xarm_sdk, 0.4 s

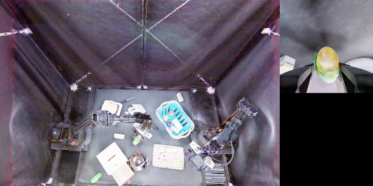R -170 -273 271, -37 43 -82, -76 -65 -1, 62. L -15 33 50, -45 32 -83, -62 -78 4, 39. Camera -232 11 1256, 44 1 -90, 3 -100 0
right.set_servo_cartesian([-169.7, -272.7, 271.3, -179.6, 34.6, -49.2])
right.set_gripper_position(836)
left.set_servo_cartesian([-14.8, 32.6, 49.7, 177.3, 33.6, -40.2])
left.set_gripper_position(529)

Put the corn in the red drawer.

right.set_servo_cartesian([-169.6, -272.7, 271.6, -179.6, 34.7, -49.2])
right.set_gripper_position(850)
left.set_servo_cartesian([-41.9, 37.8, 112.3, 172.3, 27.5, -54.1])
left.set_gripper_position(0)
